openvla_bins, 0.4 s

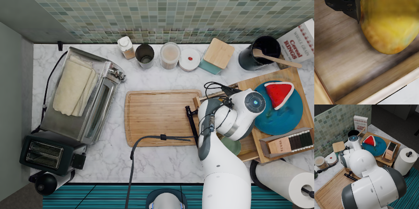R 309 14 999, 1 3 100, -96 -27 2, 89. Camera 1071, -1 -4 -100

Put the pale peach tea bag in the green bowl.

134 132 57 129 128 124 135
